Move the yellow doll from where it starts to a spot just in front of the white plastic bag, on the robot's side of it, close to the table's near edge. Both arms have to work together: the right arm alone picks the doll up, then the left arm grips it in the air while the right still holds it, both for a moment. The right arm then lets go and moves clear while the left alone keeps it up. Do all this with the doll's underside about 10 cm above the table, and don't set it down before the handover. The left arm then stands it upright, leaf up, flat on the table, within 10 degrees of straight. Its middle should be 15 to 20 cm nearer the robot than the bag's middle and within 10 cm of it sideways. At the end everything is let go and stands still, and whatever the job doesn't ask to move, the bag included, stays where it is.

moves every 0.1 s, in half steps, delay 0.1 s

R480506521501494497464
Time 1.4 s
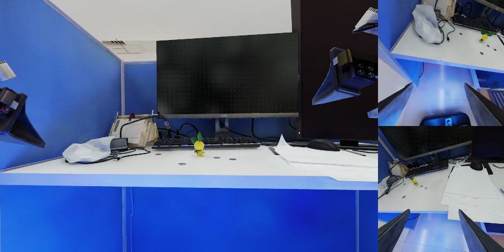C500 R560496318490534594597523502088 L435511317518555582597476495088

R460514544500488493464
R468502538504490495477
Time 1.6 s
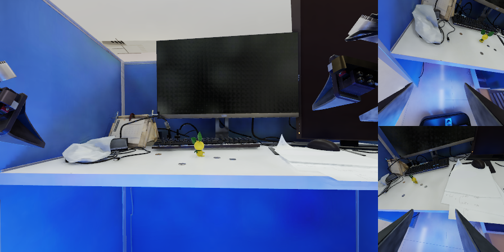C500 R558499319488538592598522504066 L435511317518555582597476495088

R470486545512490497495
R461494553511488495500
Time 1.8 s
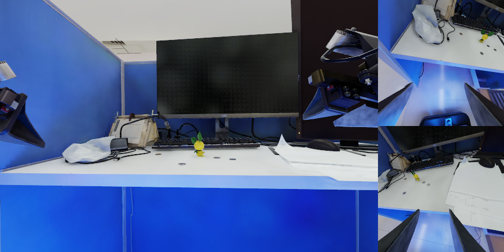C500 R554500323485538591598520507053 L435511317518555582597476495088

R449500561510484493500
R463482549514488496500
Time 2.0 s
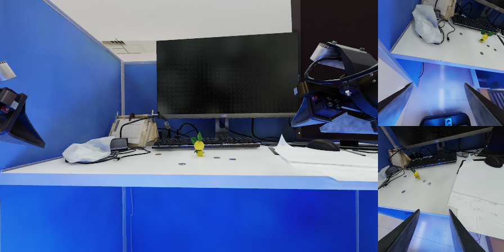C500 R551503327482541590598518511052 L435511317518555582597476495088

R464480551514488496500
R456498553508486494500
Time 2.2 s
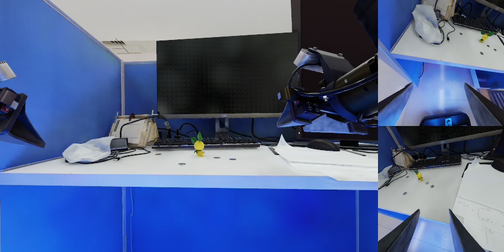C500 R547503332480539590598516515052 L435511317518555582597476495088

R446506560506482494500
R460496544508486497500
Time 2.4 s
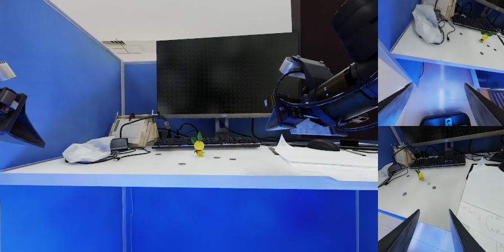C500 R543504336476539589597514520052 L435511317518555582597476495088

R461498543507486496500
R456508549504486492500
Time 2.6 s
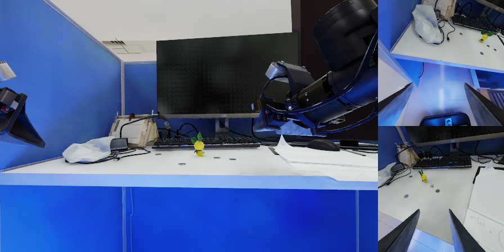C500 R540505341473539588596512524052 L435511317518555582597476495088

R448512559504482492500
R465506541504486495500
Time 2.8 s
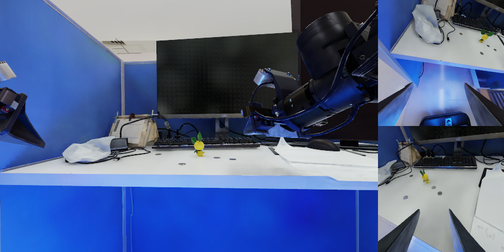C500 R536507346470539587595510528052 L435511317518555582597476495088

R464508539504486495500
R458512548503484493500
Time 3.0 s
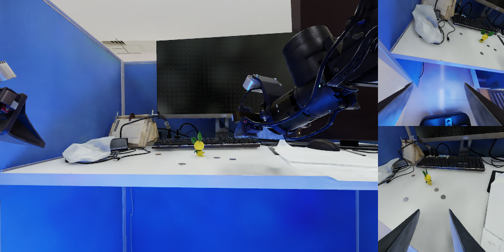C500 R532508350467540586594509533052 L435511317518555582597476495088

R451516557502482492500
R465510538501486494500
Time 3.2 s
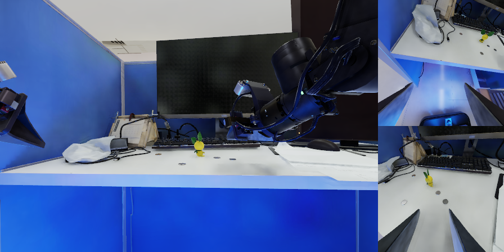C500 R529509355464540584593506537052 L435511317518555582597476495088

R467518537500486493500
R462522545500486493500
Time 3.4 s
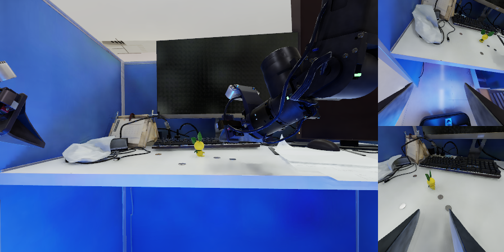C500 R525511359461540583591505541052 L435511317518555582597476495088

R459522547499484491500
R465518538500486493500
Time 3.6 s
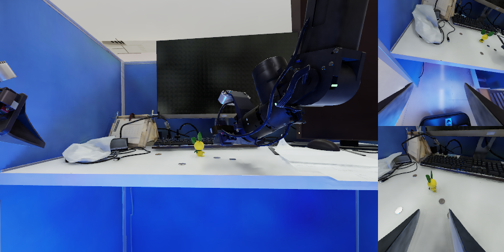C500 R522513364458541581589503545052 L435511317518555582597476495088

R472516531499490496500
R478514525
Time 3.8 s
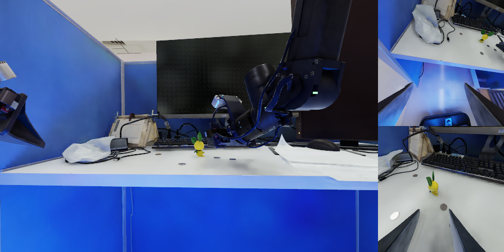C500 R519515368456542579588501548052 L435511317518555582597476495088

R482510519
R486508514
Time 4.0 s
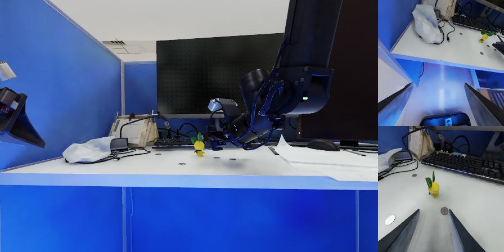C500 R517516370455543579587501549052 L435511317518555582597476495088

R489506512
R489504512
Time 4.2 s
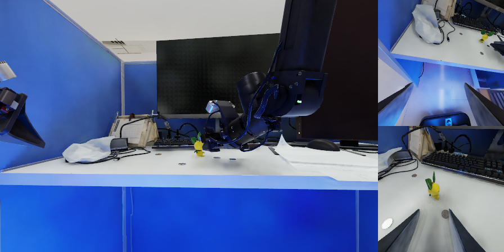C500 R516517371455543578587501550052 L435511317518555582597476495088

R489504512
R492504513
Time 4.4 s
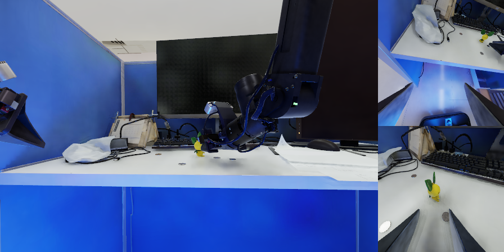C500 R515518372454543578587501550052 L435511317518555582597476495088

R493504512
R496502508
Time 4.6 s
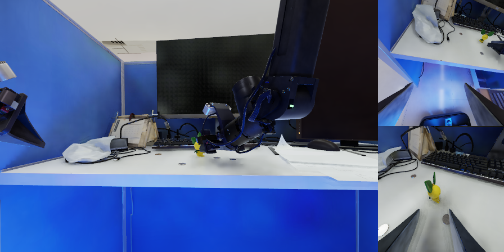C500 R515518374454543578587501550052 L435511317518555582597476495088

R498500504
hold
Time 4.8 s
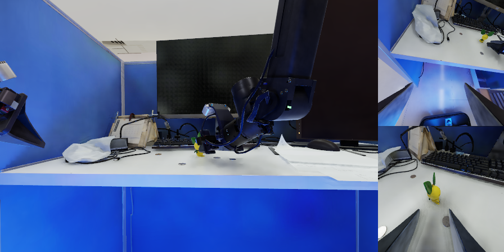C500 R514519374454543578586501550052 L435511317518555582597476495088

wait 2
R492502510
R483504518
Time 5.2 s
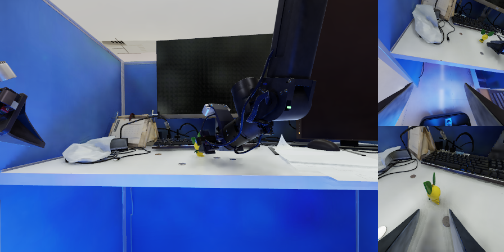C500 R514519375454543578587501550052 L435511317518555582597476495088

R481510522
R484510523
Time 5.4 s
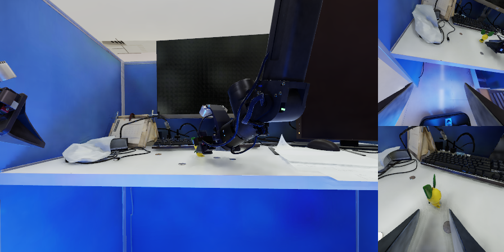C500 R512519377454542578586501550052 L435511317518555582597476495088

R489510519
R491506516
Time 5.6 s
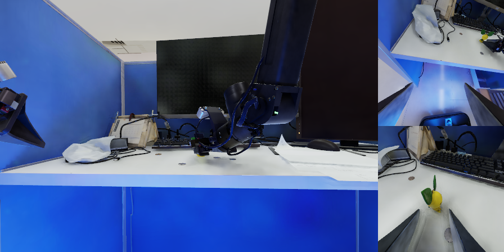C500 R511520379454543578586501550052 L435511317518555582597476495088

R493506512
R493506512
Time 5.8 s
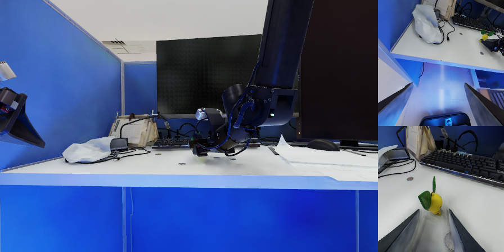C500 R510521380454543578586500550052 L435511317518555582597476495088

R493506512
R492506513
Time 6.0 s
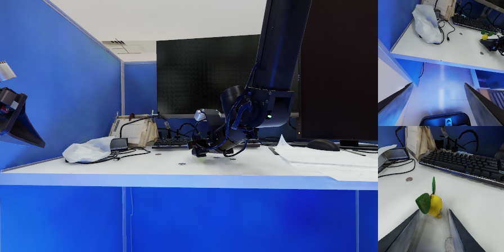C500 R509522381454543578586500550052 L435511317518555582597476495088

R492504510
R496502505500500500460
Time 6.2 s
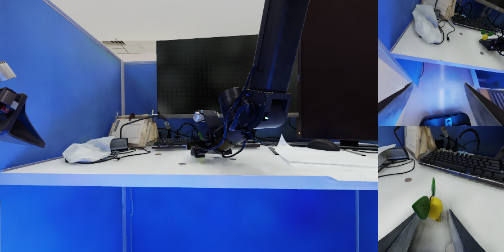C500 R508522382454543578586500550052 L435511317518555582597476495088

R499500503500500500460
R501500502500500500461
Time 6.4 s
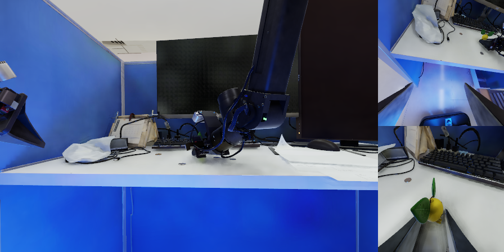C500 R508522382454543578586500550029 L435511317518555582597476495088

R500500500500500500480
R500498500500500500483
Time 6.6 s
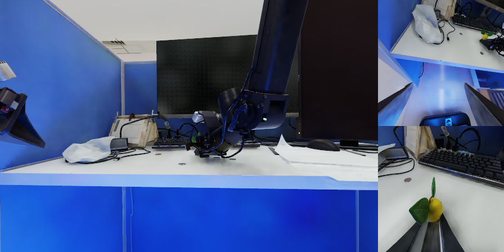C500 R508523383454543578586500550018 L435511317518555582597476495088

R500498500500500500483
R500500500500500500483
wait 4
R500482500500496500490 L504486509503510501464
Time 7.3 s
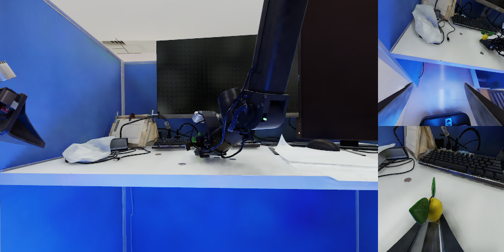C500 R508523383454543578586500550017 L435511317518555582597476495088

R499464498500490500490 L510474518506520498464
R494452494502478499490 L521452532512534497477
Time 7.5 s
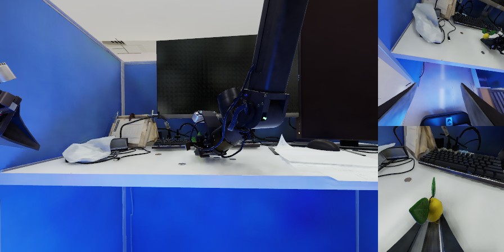C500 R508522382454544577586501551017 L435511318519556581597477493066

R493446493502468499490 L528440539518542498495
R489452488502464499490 L533436543519546499500
